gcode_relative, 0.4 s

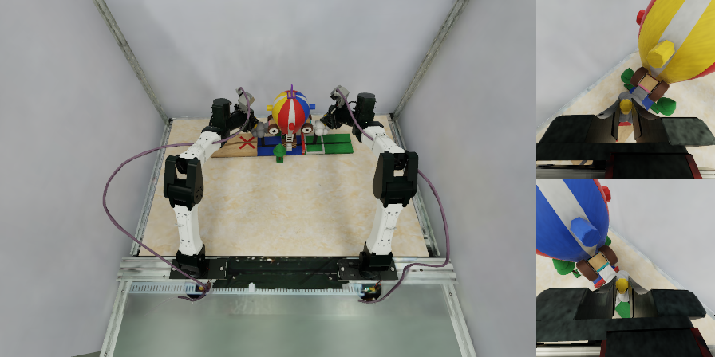R 578 -186 185, 66 69 -30, 73 -69 1, 20. L 570 100 185, 65 -70 -30, -73 -69 2, 20. Camera -156 12 972, 49 4 -87, 1 -100 -4

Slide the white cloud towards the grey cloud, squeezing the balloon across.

T1 G91 G1 X0.0 Y-0.2 Z-1.1 A0.0 B-0.5 C1.0 S13.0
T2 G91 G1 X0.0 Y3.5 Z0.0 A0.0 B0.0 C0.0 S13.4
